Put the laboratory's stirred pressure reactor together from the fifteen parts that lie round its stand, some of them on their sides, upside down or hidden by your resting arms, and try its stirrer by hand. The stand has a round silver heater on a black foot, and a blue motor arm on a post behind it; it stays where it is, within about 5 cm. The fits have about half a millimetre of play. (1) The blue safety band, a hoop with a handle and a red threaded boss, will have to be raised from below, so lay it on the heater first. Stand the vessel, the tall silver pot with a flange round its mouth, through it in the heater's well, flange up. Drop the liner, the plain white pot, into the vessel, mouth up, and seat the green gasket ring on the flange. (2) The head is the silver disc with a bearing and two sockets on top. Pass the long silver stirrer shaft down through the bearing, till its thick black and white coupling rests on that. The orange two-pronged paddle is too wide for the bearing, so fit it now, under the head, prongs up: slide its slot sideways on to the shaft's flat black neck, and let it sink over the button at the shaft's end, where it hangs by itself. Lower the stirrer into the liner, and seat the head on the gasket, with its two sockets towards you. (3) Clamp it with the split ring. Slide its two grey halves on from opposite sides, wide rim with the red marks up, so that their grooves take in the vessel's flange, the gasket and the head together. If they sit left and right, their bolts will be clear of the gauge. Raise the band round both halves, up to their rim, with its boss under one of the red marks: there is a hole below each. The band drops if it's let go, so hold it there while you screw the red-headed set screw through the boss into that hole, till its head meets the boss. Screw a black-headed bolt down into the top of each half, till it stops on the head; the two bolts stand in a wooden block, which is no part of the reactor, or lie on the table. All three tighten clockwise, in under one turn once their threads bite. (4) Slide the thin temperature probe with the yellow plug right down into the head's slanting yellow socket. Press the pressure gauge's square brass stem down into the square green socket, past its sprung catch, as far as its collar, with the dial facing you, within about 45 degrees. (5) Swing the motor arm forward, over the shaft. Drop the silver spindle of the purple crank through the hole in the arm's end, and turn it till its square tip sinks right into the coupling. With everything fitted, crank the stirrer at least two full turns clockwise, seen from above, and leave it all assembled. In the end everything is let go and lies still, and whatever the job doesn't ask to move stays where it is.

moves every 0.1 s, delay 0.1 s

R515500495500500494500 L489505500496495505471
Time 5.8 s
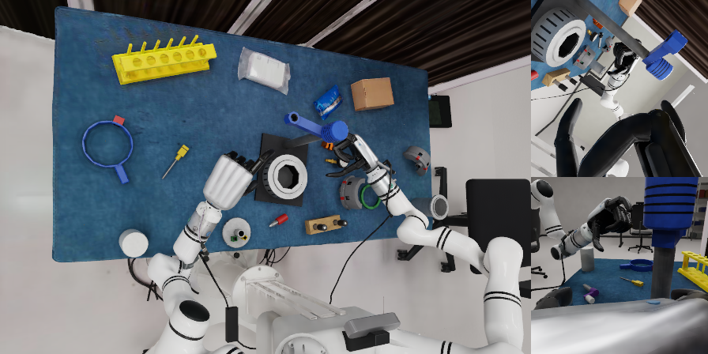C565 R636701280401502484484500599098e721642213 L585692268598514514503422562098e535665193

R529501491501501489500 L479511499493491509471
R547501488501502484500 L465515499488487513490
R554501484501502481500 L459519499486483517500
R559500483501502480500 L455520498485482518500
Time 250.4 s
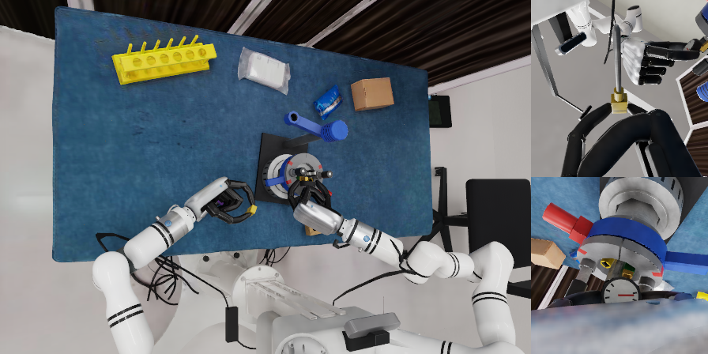C565 R618695261523569569405531500037e715653211 L578690245581445478543529586016e524663172

R505517494496501498490
R506517494496502498490
R506517494495502498490
R505513495496502498490
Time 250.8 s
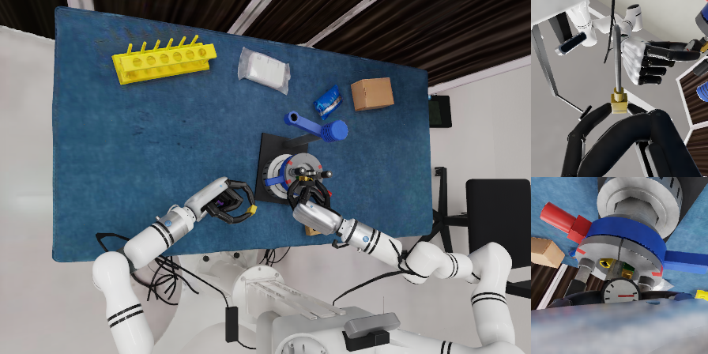C565 R618695261522568570405530501037e715654211 L578690245581445478543529586016e524663172

R504509497497501499490
R503508497497501500490
R503504498498501501490
R502501499499501501490
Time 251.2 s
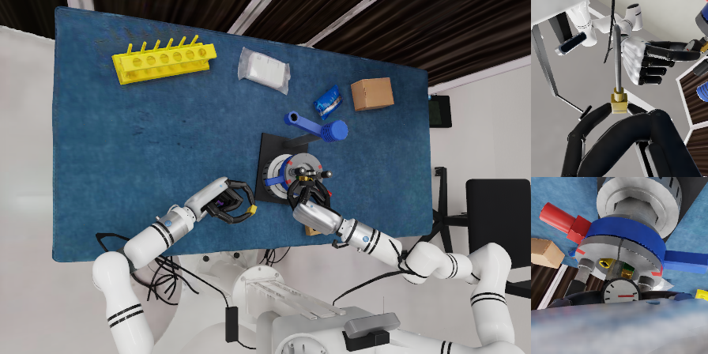C565 R618695261522569569404530501037e715654210 L578690245581445478543529586016e524663172

hold
hold
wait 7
R500502499499501500518
R500502499499501500518
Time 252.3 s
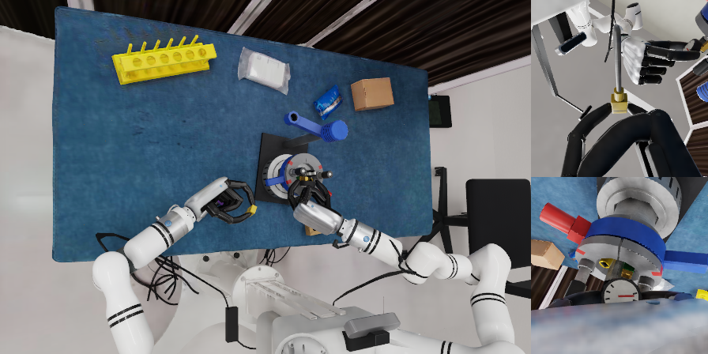C565 R618695261522569569404529502037e715655210 L578690245581445478543529586016e524663172

R501502499499500500515
R501500500500500500505
hold
hold
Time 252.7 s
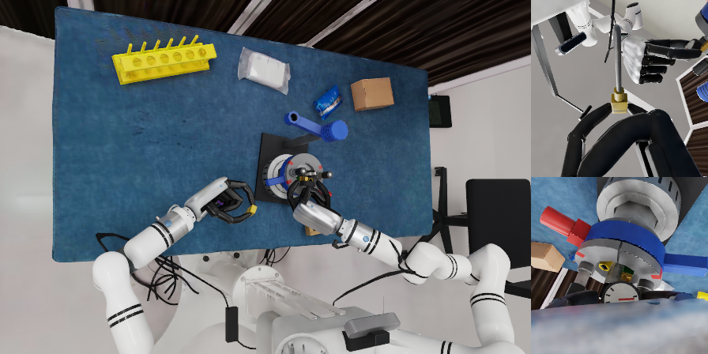C565 R619696261523569568404529502043e715655210 L578690245581445478543529586016e524663172

hold
R496493497
R493488493
R490483490498501502500
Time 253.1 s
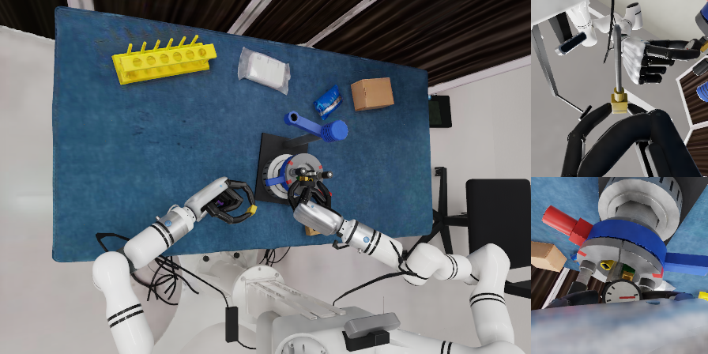C565 R618694259523569568404529502043e714655210 L578690245581445478543529586016e524663172

R489482489496502503500
R490484491489505507500
R491488492483508511500
R493490496480511513500
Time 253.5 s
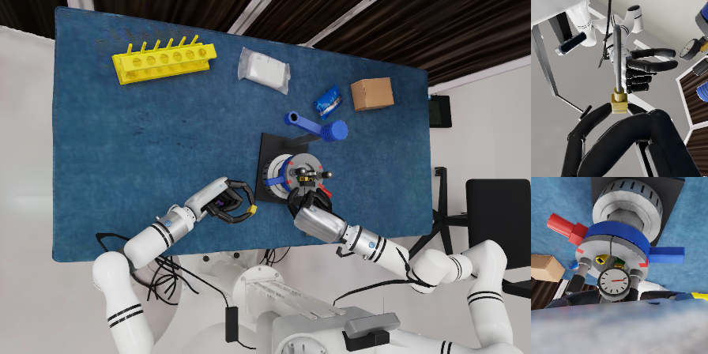C565 R614688255520582554402521505043e710655213 L578690245581445478543529586016e524663172

R493492496478511515500
R494492497478512515500
R494493497478512515500
R494493496477512514500
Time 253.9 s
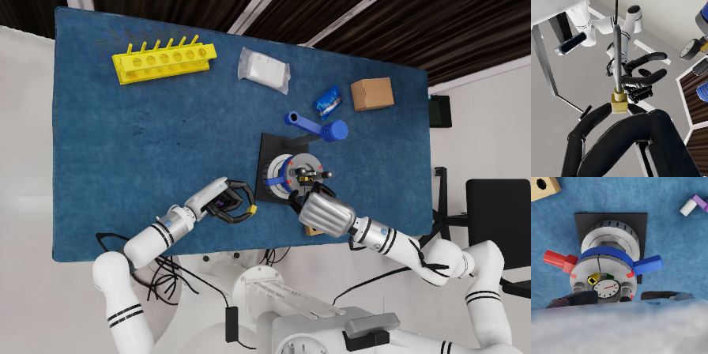C565 R612686253508597521402504518043e708656213 L578690245581445478543529586016e524663172

R494493496477512515500
R494493497478511515500
R495494497478511514500
R495494498480511513500 L512500500
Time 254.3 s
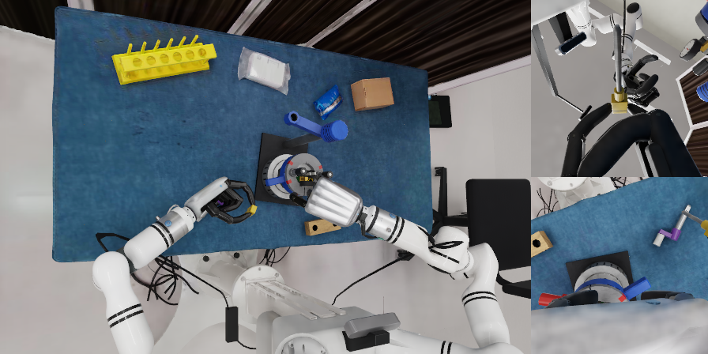C565 R609683251488599488407493535043e707658212 L578690245581445478543529586016e524664171

R496495497482510512500 L524500500
R497497497485507509500e503500498 L534500499
R497497498488506507500e504497500 L536501500
R499498501493504504500 L535501500
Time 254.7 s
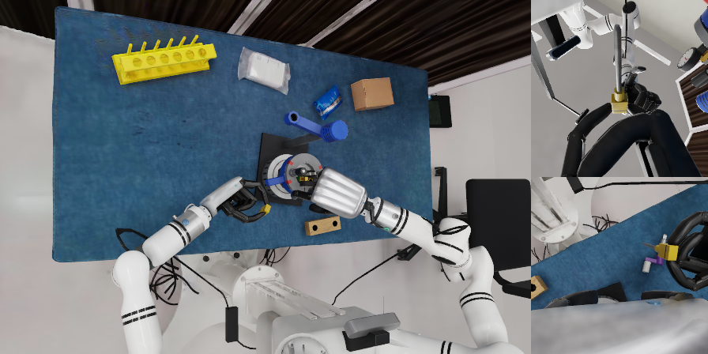C565 R607681249472590468413490548043e707660210 L590689245581445478543529585016e526666169

R499499500497502502500 L532501500
L526500500
L520500500e509508498
Re505494502 L512501501e507506499
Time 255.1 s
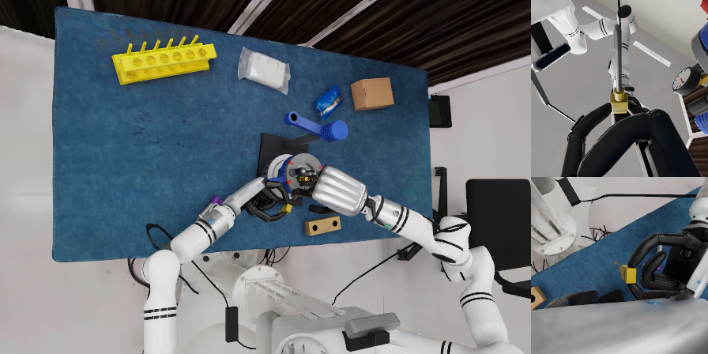C565 R607681249470589466414490549043e708659210 L601690245581445478543530585016e529668167

Re506494502 L508500501
L503500501
hold
hold
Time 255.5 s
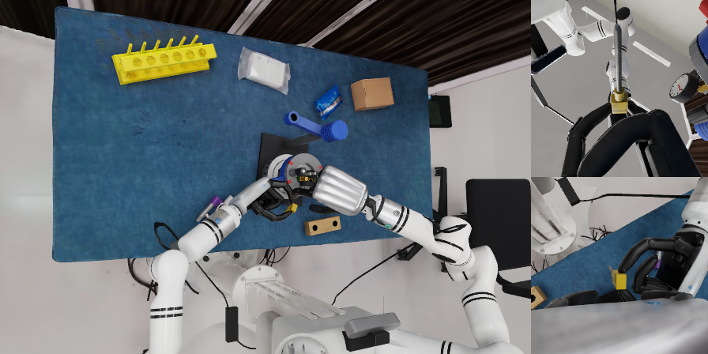C565 R607681249470589466414490550043e708659211 L603690246581445478543529585016e530670167

hold
hold
hold
hold
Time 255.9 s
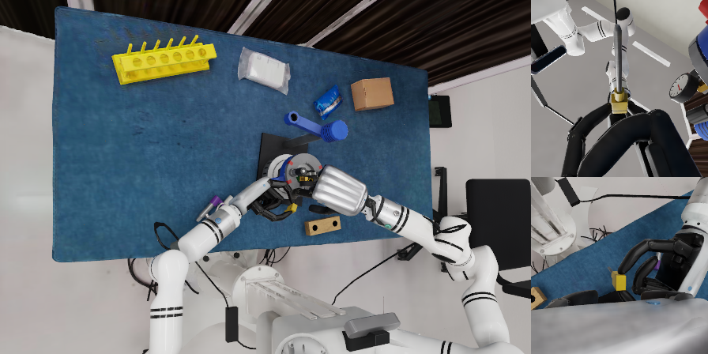C565 R607681249470589466414490550043e708658211 L603690246581445478543529586016e530670167

hold
R498508498500500500482
R496514496500500500482
R496515494499501499491
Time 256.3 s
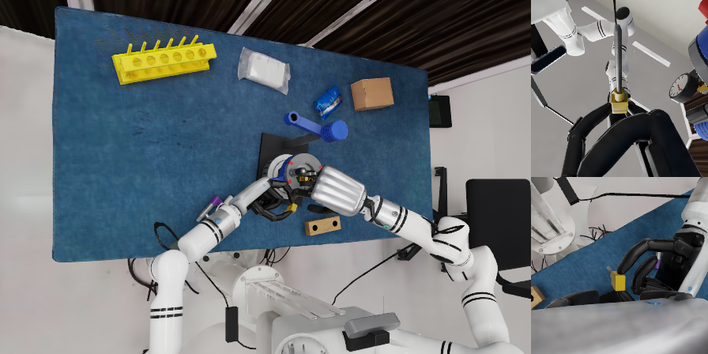C565 R606684249470589466414490549030e708659210 L603690246581445478543529586016e530670167

R498508497
R498507497e503498500
R498508497e504498500
R499509498
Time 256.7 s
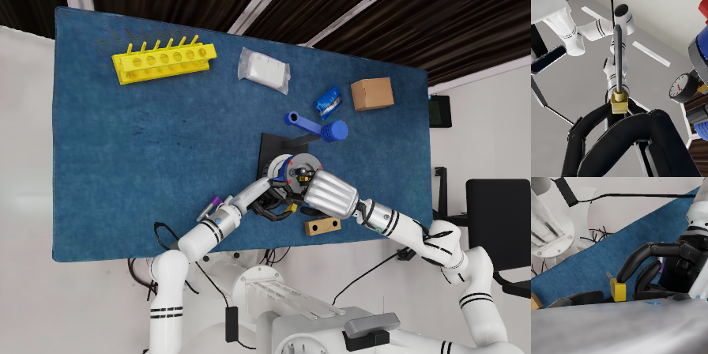C565 R605687247471589466414491550030e707661209 L603690246581445478543529586016e530670167

R499508498501500499500
R498507498
R498507497
R499506498e503497501
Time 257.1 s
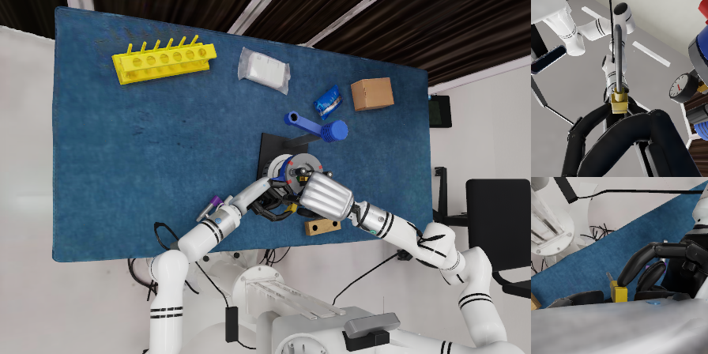C565 R604689246471590467414491550030e708661209 L603690246581445478543529586016e530670167

R500503499e504495502
R501501502
hold
hold
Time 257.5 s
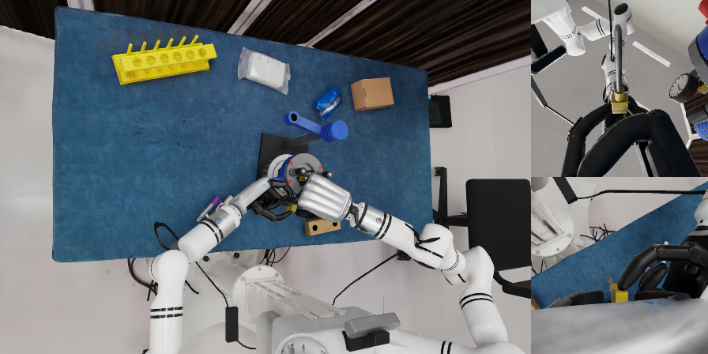C565 R604690246471590467414491550030e708661209 L603690246581445478543529586016e530670167

R500501500500501500472
R500501500500501500472
R500500499500500500493
R500500499500500500493
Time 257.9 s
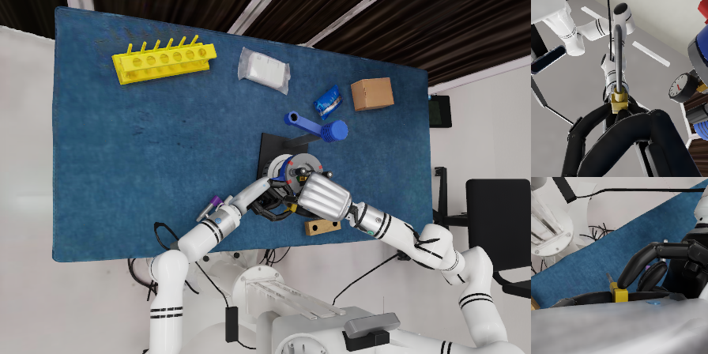C565 R604690246471590467414491551012e708661209 L603690246581445478543529586016e530670167

R500500499500500500493
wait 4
L500500500501500500518
L500500500501500500518
L500500500500500500514
L499500500500500500505
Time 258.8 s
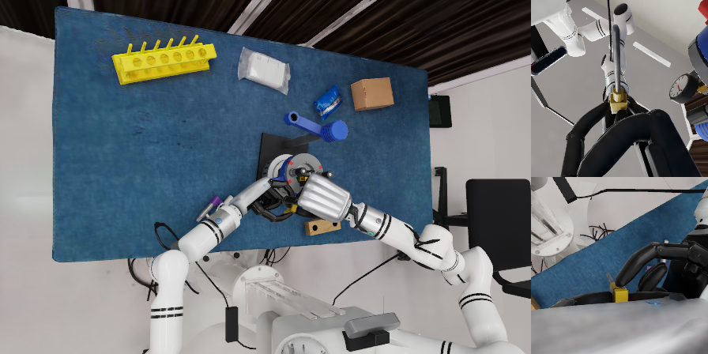C565 R604690246471590467414491550012e708661209 L603690246581445478543529586023e530670167

hold
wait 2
L495504502
L489508503500500502500
L485511504499499505500
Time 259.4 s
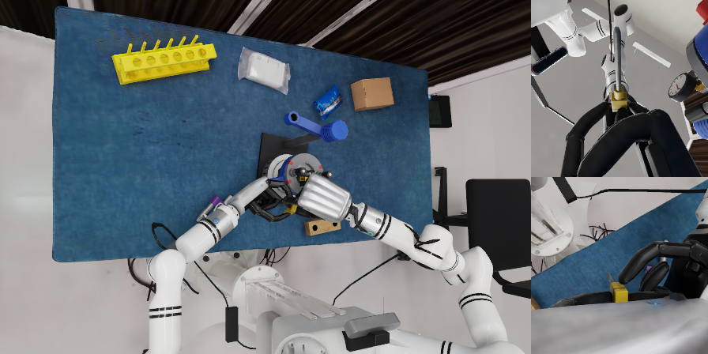C565 R604690246471590467414491550012e708661209 L601692246582446478542529586024e529669168

L483512504499499507500
R511492504499502496493e506484511 L482516504498498514500
R522484506498504492493e508473518 L482518503498497519500
R534476512504506490493 L483519500498497524500
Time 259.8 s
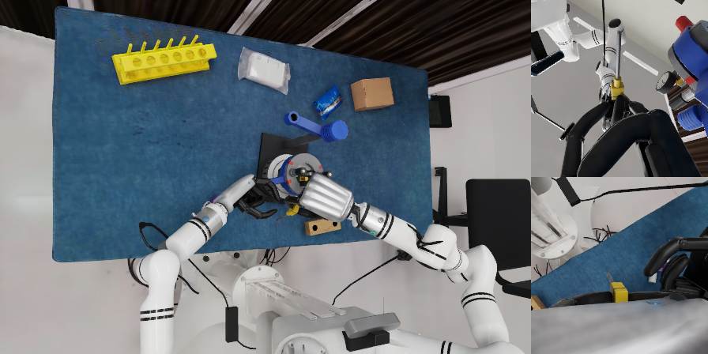C565 R608688247475590466415497553012e710657211 L594697248590460482534539586024e524663168

R541475512507507490493 L483519500498496527500
R543479514514507494493 L485516499499498526500
R541483515520507499493 L487515499500499524500
R530490515521505505493 L489513499500500522500e487470514
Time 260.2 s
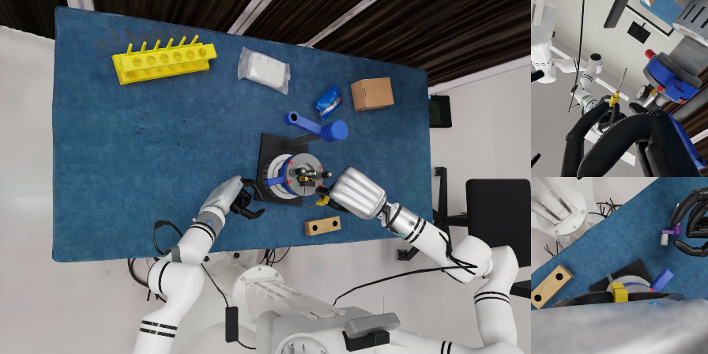C565 R625679253479597486421492561012e717654207 L589703248599490492512553584024e514649169

R517493515520503509493 L489512498501501521500e496486510
R507499512515502510493 L490512499500500520500
R502503509512501509493 L491511499500500519500
R500508506506500505493 L492509500500500516500
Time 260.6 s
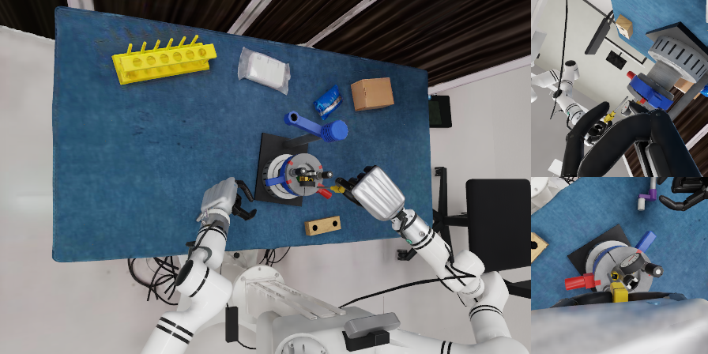C565 R629677259468594510425468558012e723664191 L584708247598516494496556583024e512643174

R499511503502500503493 L494508500499500513500
R499509502 L497505500500500509500
R499506501 L499502500500500505500
R500502501
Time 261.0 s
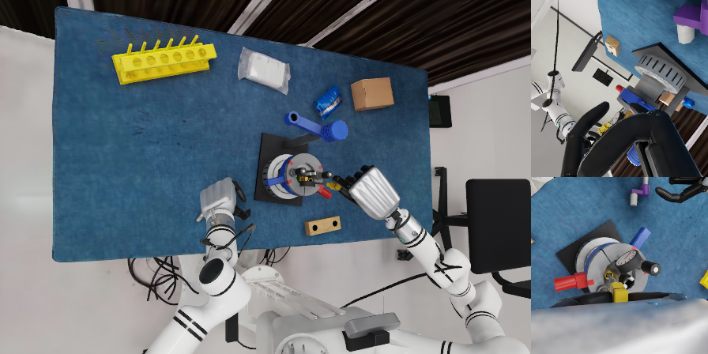C565 R629681260465593512426465557012e723667185 L582710247595529494488556582024e513644178

hold
L502499501
L502499501
hold
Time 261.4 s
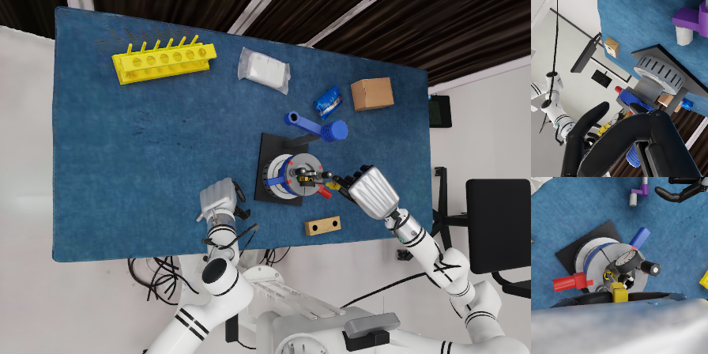C565 R629681260465593512426465557012e723667185 L583710247595530494488556582024e513644179

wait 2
R500501501500501499493
R500500502
R499502501
R499504501
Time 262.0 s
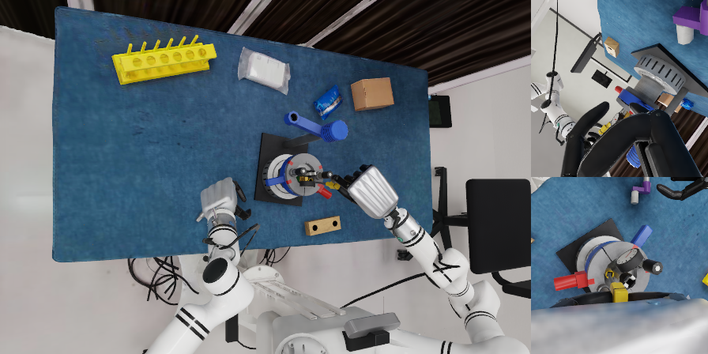C565 R629681260466593512426465558012e723668185 L583710247595530494488556582024e513644179

R499506501
R499506501
R499507501
R499506501
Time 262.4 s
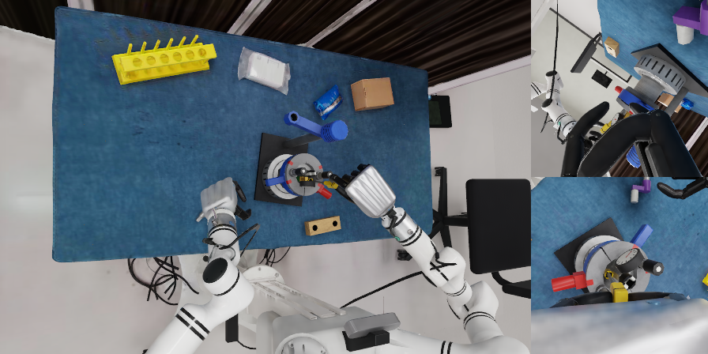C565 R629684261466593513426465557012e722669184 L583710247595530494488556582024e513644179

R499507500
R499507500
R499506500e501499501
R499506501e501499501
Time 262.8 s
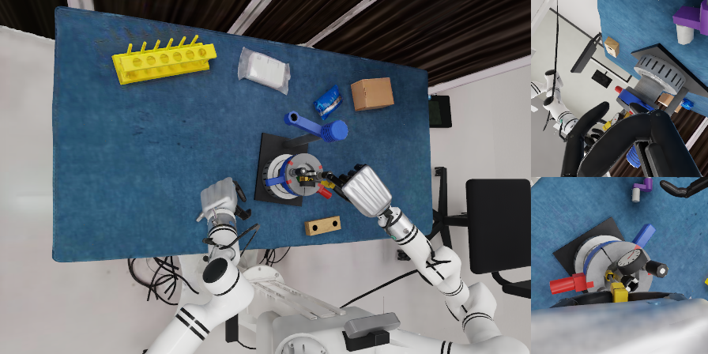C565 R628686261465593512427465558012e722669183 L583710247595530494488556582024e513644179

R499507501
R499506501
R499506501
R499507501
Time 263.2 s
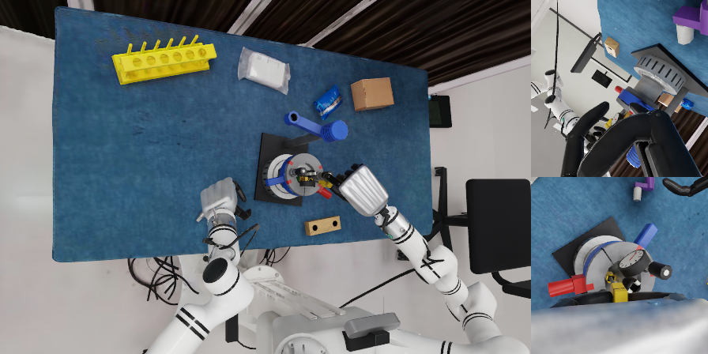C565 R628689261466593512426465558012e722669183 L583710247595530494488556582024e513644179

R499506501
R499508500
R500500500
R500500500
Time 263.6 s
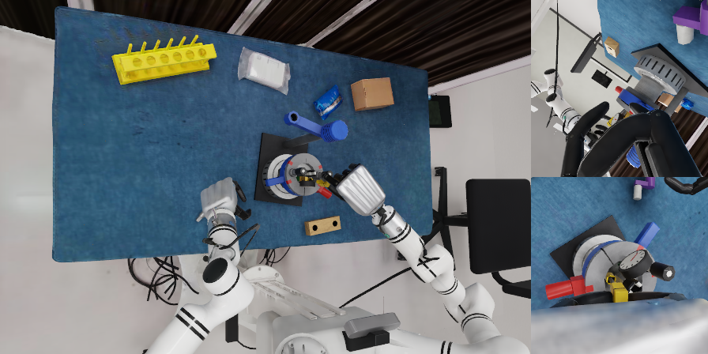C565 R628690262466593512426466558012e721670183 L583710247595530494488556582024e513644179

hold
hold
hold
hold
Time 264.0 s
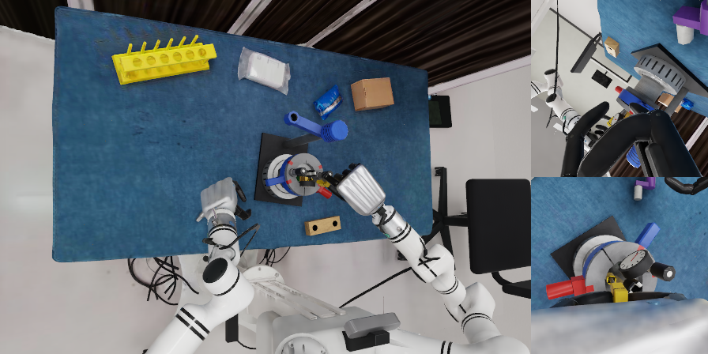C565 R628690262466593512426465558012e721670183 L583710247595530494488556582024e513644179

R499503500
R499506501
R499507501
R499506501
R499506501
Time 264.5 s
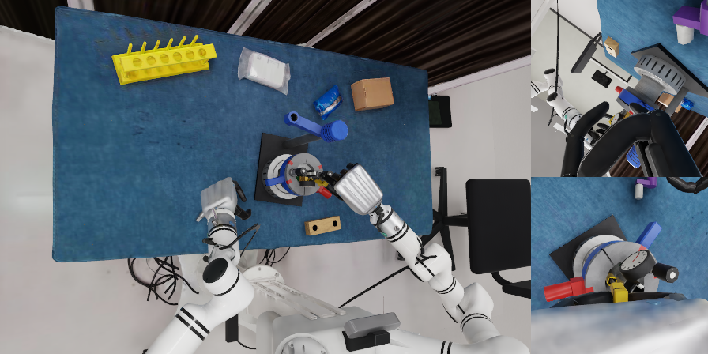C565 R628692262466593512426465558012e720670182 L583710247595530494488556582024e513644179

R499506500
R499506500
R499506501
R499505501
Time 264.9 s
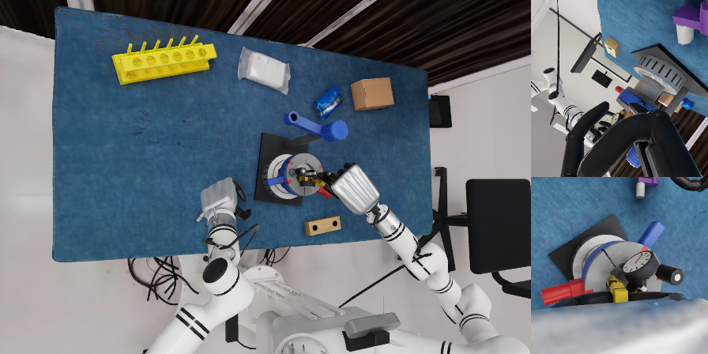C565 R627695263466593512426465558012e720671182 L583710247595530494488556582024e513644179

R500503500
hold
hold
hold
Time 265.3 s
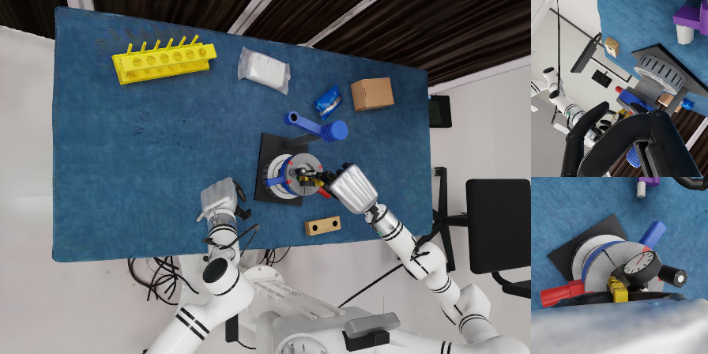C565 R627695263466593512426465558012e720671181 L583710247595530494488556582024e514644181

hold
R500500500501500500517 L496504500500499507500
R500500500501500500517 L493508500499498514500
R502493499500500500512 L491512499498498520500
R505487498 L489514499497498524500
R505476500 L488515499497497526500
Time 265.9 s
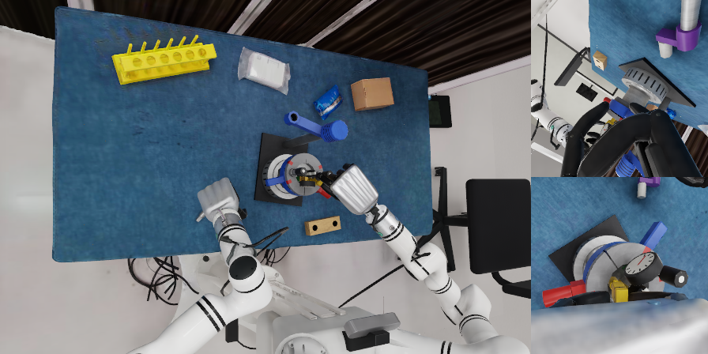C565 R628693262466593512426465558017e720670183 L579715247585553497470554579024e520645192

R505471502501500498500 L488516499497497527500
R498459510501499494500 L487517499496497527500
R493452517500499492500 L488516499496497527500
R487446523502498490500 L489515499497497526500
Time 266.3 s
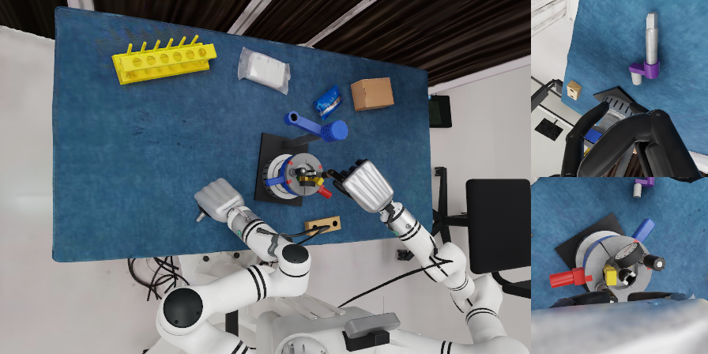C565 R627679265471595511424471558017e721660196 L573721247559580497446542573024e536647209

R486446526502498488500 L490515499497497525500
R483455536501498483500 L491514499497497522500e549503519
R482465544501498480500 L492512499497497520500e545502514
R481477549500498479500 L493509498497498516500
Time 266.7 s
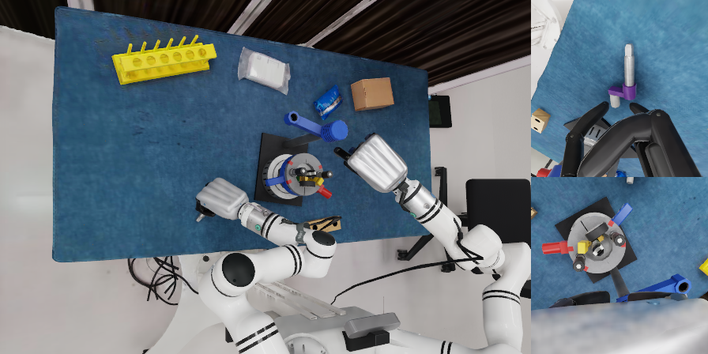C565 R620663278493599510417489555017e710637219 L569726247531595496432525569024e554650218

R480485552500499478500 L495508498498499512500
R483503545500499481500 L496505498499499508500
R485516538499499485500 L498503499499500505500e514495504
R490532528498500488500 Le509491506
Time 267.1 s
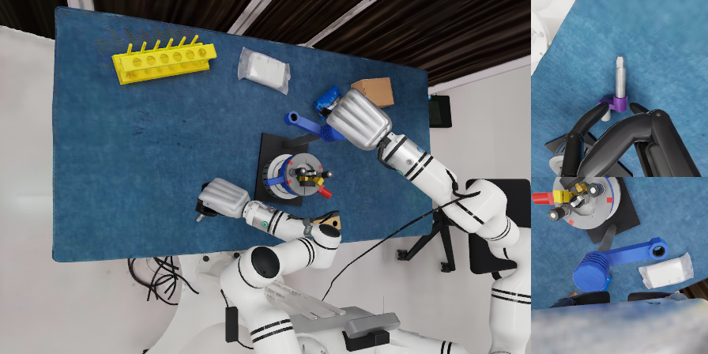C565 R614663297522597511416513552017e691620229 L567729246519598494428518567024e564651220

R491537522499500491500
R494535516499499492500
R495528513499500494500
R496517509499500497500
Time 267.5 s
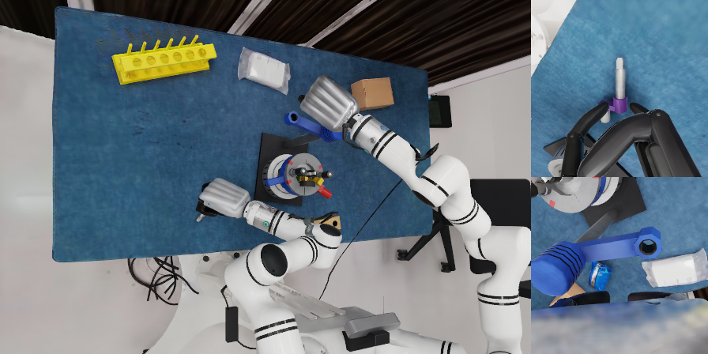C565 R611675304533594511418523552017e678622229 L567729247518598494428518568024e565649221

R497511504499500498500 Le504491505
R498504502 Le504491505
R498501501
hold
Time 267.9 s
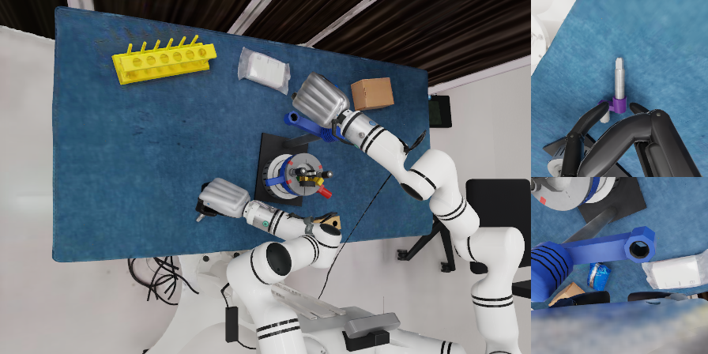C565 R611678306535593510418525552017e674623229 L567729247518598493429518568024e566647222

hold
hold
hold
hold
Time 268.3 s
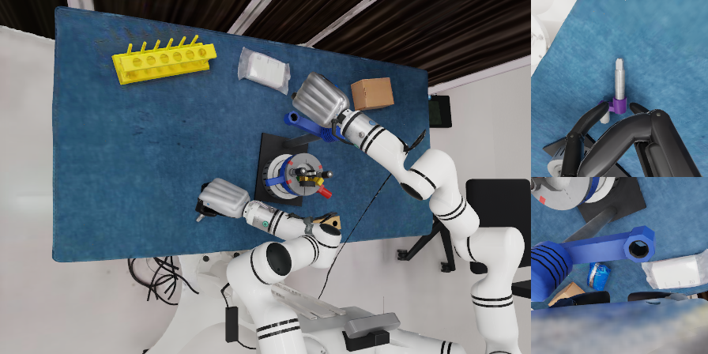C565 R611678306535593510418525552018e674623229 L567729247518598493428518567024e566647222

hold
hold
hold
L501508499
L502514499
